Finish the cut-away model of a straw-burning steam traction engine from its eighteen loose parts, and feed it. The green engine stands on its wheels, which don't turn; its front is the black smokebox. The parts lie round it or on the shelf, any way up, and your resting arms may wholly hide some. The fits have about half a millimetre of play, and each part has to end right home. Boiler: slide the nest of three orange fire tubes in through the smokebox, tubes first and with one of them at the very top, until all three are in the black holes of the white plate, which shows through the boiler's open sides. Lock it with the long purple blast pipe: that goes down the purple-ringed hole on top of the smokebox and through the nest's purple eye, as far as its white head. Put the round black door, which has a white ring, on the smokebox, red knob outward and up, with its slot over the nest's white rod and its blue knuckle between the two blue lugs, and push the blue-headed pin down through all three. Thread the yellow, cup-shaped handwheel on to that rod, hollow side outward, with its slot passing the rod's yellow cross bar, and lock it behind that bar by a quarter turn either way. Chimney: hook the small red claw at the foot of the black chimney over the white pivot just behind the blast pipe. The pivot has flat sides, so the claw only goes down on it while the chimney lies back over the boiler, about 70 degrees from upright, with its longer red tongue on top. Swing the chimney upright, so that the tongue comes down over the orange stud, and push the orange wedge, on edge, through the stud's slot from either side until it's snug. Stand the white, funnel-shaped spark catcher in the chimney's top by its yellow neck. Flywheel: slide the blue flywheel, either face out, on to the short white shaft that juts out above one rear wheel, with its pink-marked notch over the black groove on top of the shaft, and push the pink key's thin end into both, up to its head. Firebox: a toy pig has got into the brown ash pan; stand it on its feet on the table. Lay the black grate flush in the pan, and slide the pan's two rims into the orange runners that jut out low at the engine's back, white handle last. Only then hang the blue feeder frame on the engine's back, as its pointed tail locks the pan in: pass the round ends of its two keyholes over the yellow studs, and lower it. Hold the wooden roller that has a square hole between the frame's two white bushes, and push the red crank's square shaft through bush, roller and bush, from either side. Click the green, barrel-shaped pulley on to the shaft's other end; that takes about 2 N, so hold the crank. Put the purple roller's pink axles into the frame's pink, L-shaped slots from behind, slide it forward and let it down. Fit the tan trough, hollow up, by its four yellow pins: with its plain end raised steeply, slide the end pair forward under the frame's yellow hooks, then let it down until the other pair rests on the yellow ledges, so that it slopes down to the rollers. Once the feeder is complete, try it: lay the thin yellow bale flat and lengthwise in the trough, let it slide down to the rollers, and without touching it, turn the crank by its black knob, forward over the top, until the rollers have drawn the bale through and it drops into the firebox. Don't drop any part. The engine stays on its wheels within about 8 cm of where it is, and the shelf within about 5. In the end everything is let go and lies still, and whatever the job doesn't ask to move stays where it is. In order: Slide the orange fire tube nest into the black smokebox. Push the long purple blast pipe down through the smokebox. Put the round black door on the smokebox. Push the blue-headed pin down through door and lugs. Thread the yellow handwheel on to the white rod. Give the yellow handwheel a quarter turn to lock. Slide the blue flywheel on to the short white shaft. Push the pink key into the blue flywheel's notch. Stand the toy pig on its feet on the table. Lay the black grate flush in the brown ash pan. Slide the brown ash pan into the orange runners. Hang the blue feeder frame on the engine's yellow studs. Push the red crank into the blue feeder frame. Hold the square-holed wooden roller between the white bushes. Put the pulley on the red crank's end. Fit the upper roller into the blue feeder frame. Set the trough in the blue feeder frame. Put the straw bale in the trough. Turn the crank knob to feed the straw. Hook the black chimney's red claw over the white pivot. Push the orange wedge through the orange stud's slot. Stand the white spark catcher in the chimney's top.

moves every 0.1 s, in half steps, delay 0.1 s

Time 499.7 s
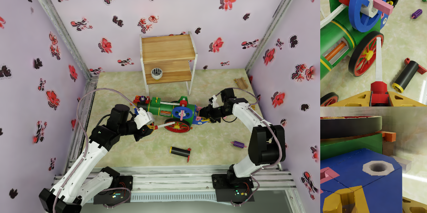C558 R552712364432572512571569489030 L490676335577555533541498409014

hold
hold
L501496509503486494490
L501490518504472486490
L502496508501460478490
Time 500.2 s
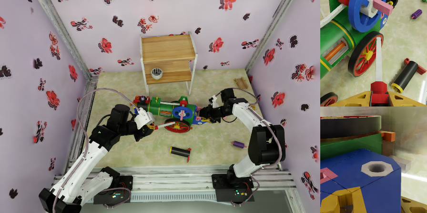C558 R552712364432572512571569488030 L491676335577554535543497410014

L502504496500452472490
L503508494497448467490
L504506500496444461490
L504500511495442456490
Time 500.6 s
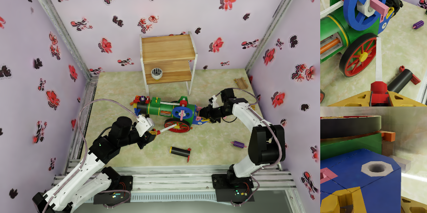C558 R552712364432572512571569488030 L494679328577546544555489417014

L506496515494440455490
L510488517494440450490
L515484517495440447490
L520484518495440445490
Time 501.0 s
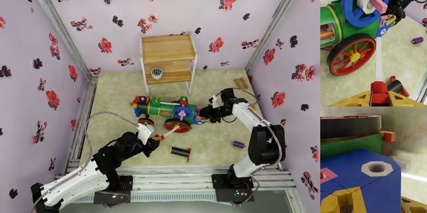C558 R552712364432572512571569488030 L498683324575539553564476427014

L523486519493442441490
L528488520491442441490
L533498520487444443490
L537502515486446445490
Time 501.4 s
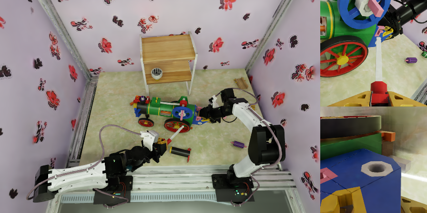C558 R552712364432572512571569488030 L507686320571528565569458442013

L539504514488446444490
L540510516487446447490
L541516518487448447490
L521502520491456457490
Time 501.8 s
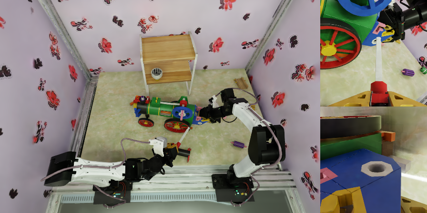C558 R552712364432572512571569488030 L517695319562525574572446457014

L526494520493458457490
L536488518492458456490
L537498515495464464490
L539516514493466469490
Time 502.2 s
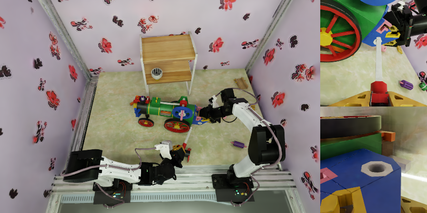C558 R552712364432572512571569488030 L526699319555521581570435470013

L538518517493464469490
L540518516495466473490
L534518519496468474490
L523514524497470479490
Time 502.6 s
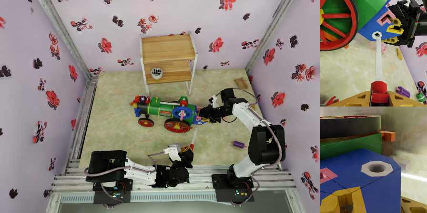C558 R552712364432572512571569488030 L534704320548520585566428480014

L519512524499472482490
L514510524501476486490
L505514525501478490490
L500512523502480492490
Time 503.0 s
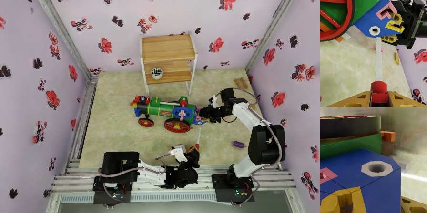C558 R552712364432572512571569488030 L541706321545519587562423485013

L497508523502482492490
L496504525503484494490
L496504528501484495490
L498506529502484496490
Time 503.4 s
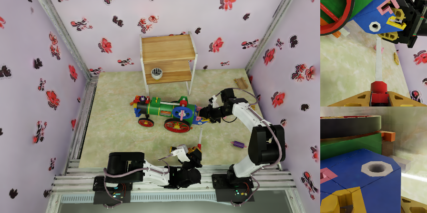C558 R552712364432572512571569488030 L543707322544519588561422487013

L496506525502486496490
L492510521502486499490
L487508517502488499490
L487506517502488499490
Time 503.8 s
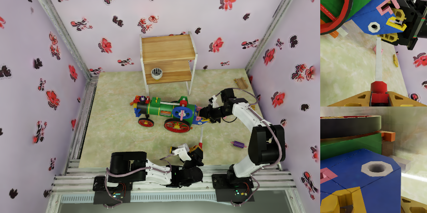C558 R552712364432572512571569488030 L544707323543518588559420488013

L484506516503488501490
L484506516503488501490
L486506515504488502490
L490504511503492501490
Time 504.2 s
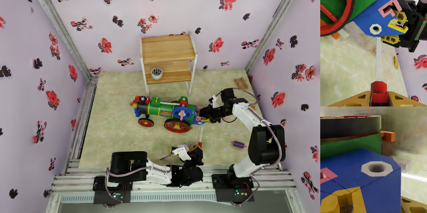C558 R552712364432572512571569488030 L543708324540518590560421489013

L494500506
L497496502
hold
hold
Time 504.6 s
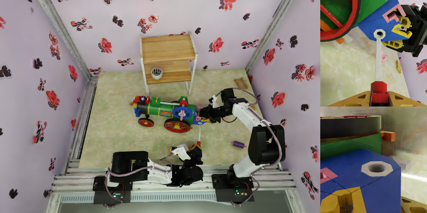C558 R552712364432572512571569488030 L543708325538517591560421490014

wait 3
L501500502
L501498506
L502496508
L502496508497502502490
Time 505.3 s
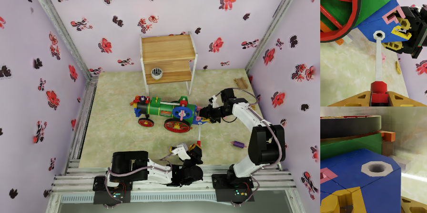C558 R552712364432572512571569488030 L542708326537517591560420490014

L505496504
L507496500
L508496498
L507498496498506504490
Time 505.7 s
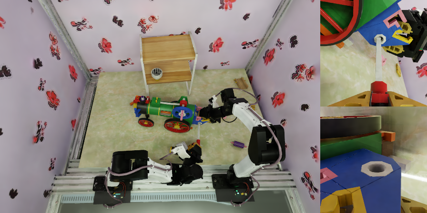C558 R552712364432572512571569489030 L542707327537517591559420491014

L505498497498506504490
L505498497498506504490
L505498497
L503496498
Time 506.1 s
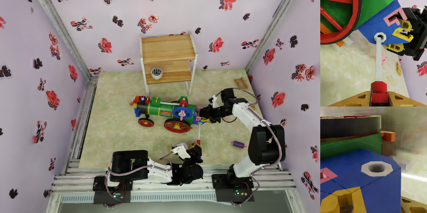C558 R552712364432572512571569489030 L542708327538518591560421491014

L502492499
L502490499
L500488500
L500492500
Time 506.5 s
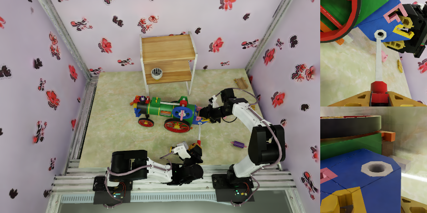C558 R552712364432572512571569489030 L543708326539519590561421490014

hold
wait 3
L501500497500498500490
L504498495500496500490
L504498495
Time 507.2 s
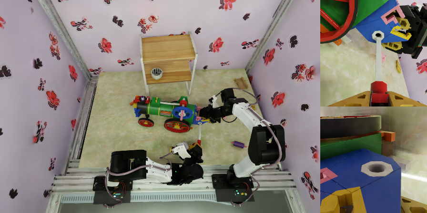C558 R552712364432572512571569489030 L543707326539519590560421491014

hold
L493508500
L493508500
L492508502
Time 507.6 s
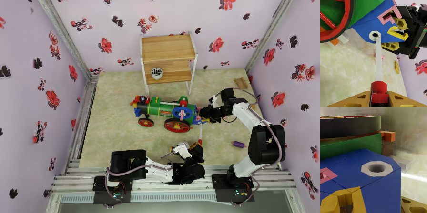C558 R552712364432572512571569489030 L544706326538519590560420491013

L494508506
L496508505
L499508505
L498508504
L499508503
L499508503
L500508504
L500508504
L500508504
L500508504
L501508506
L501506506
L501506506
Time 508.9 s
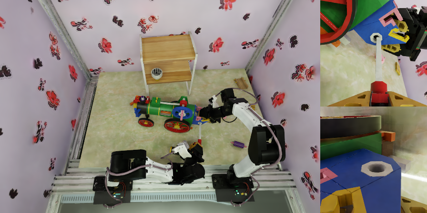C558 R552712364432572512571569489030 L543706327537519591560420492013

L502506508
L501506509
L500506507
R500500496 L500504504
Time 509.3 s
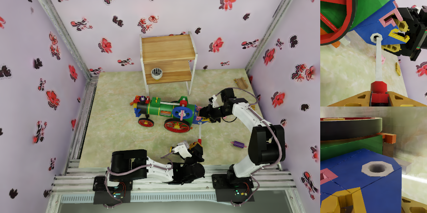C558 R552712365432572513571569490030 L544706327537518591560421491014

R500500496 L501504506
R500500496 L500504507
R500500496 L502504511
R500500496 L500500500
R500500496
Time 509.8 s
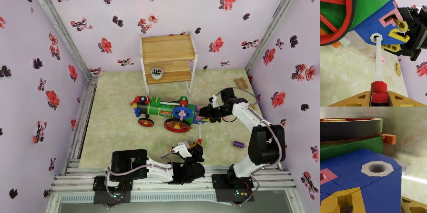C558 R552712365432572514571569490030 L544706327537518591560421491014

R500500496
R500500496
R500500496 L500504496502500499490
R500500496 L499508494
R500500496 L499510491504500500490
R500500496 L497514490
L495514487506500499490
L496512486
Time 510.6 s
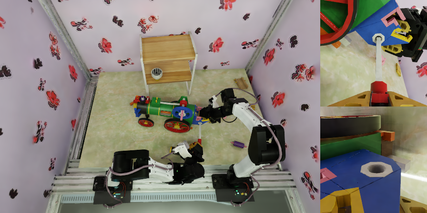C558 R552712364432572512572569488030 L544708328537516591559420490014

L496510489
L497508490
L496508489
L496508489
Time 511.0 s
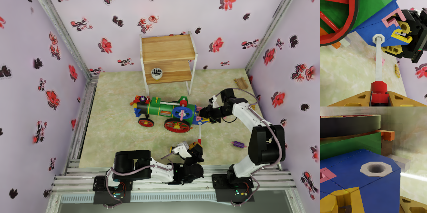C558 R552712364432572512572569488030 L544708328537515592559420490014

L496508489
L497508490
L497508490
L498506492
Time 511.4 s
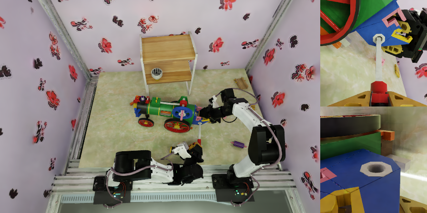C558 R552712364432572512571569488030 L543708327537515592559420489014

L498504497
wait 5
L498496501498500501490
L498492504494502501490
L497488502492502502490
L497484502488502503490
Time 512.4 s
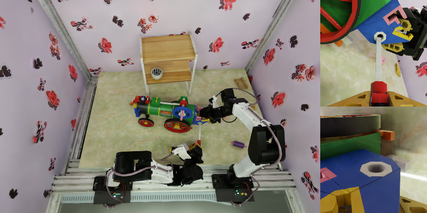C558 R552712364432572512572569488030 L543709326537515592560420489014

L498484501489504502490
L503482501492504498490
L508472502493504492490
L510468501494504490490
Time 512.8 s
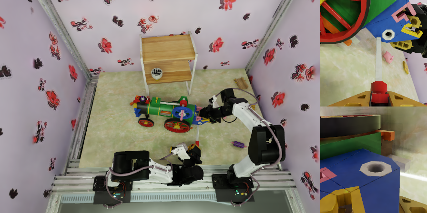C558 R552712364432572512572569488030 L541711326536520591565424491014

L510466501496504489490
L512462500495504487490
L510466501497502488490
L510476501498502492490
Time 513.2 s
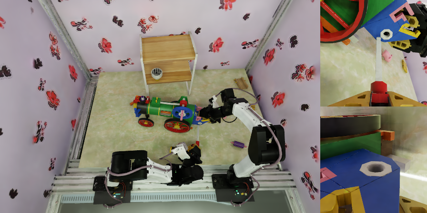C558 R552712364432572512572569488030 L542708326538520590562422492013

L506492503
hold
hold
hold
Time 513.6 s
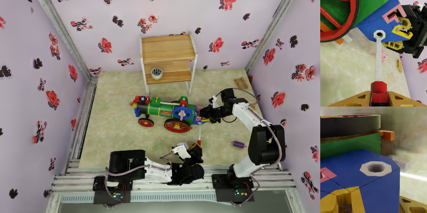C558 R552712364432572512572569488030 L543707326539521590561421492014

hold
hold
L500498500
L498498501502498499490
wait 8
L502498499
L504500495502496499490
L506500494
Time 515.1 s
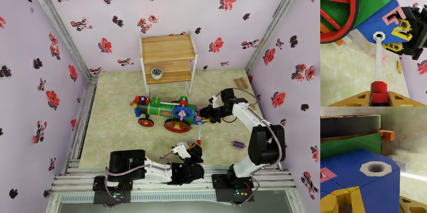C558 R552712364432572512572569488030 L543706326538520591560421492014

L504504495
L501512497
L500514496
L500514500
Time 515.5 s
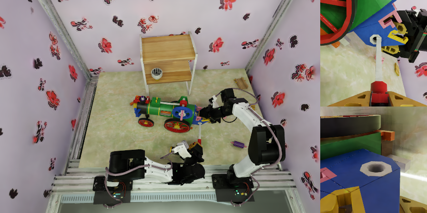C558 R552712364432572512571569488030 L543705327537519591559420492014

L499514503
L499514503
L499514503
L501514502
L501514502
L501514502
L501512502
L501506502
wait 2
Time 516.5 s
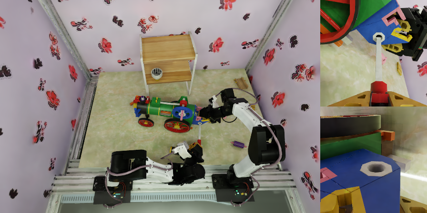C558 R552712364432572512572569488030 L543707327537519591560421492014

L502500503
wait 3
L503500501
hold
L504500502
hold
hold
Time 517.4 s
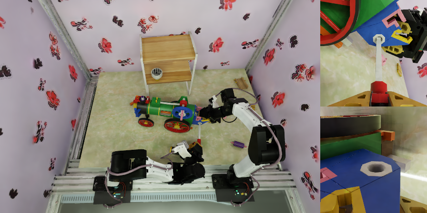C558 R552712364432572512572569488030 L543707327536519591560420493014

L503502501
L501502502
hold
L501502502
L501502502
L501500502
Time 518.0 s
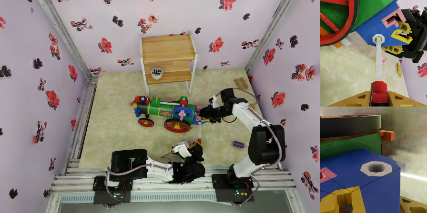C558 R552712364432572512572569488030 L543707328537519591560421492014

L500502504
L501502506
L502502508
L502500508
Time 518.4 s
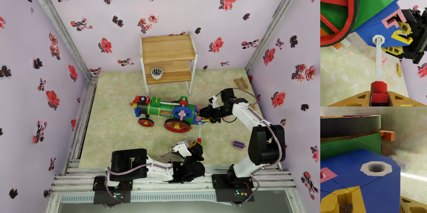C558 R552712364432572512571569488030 L543707329537519591560421493014

L502500508
L502500508
L503500510
L503500510
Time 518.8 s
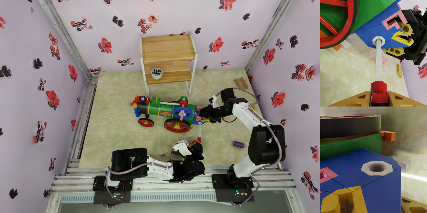C558 R552712364432572512571569488030 L544707330537519591560421492014

L502500511
L502500511
L503500510
L503500510
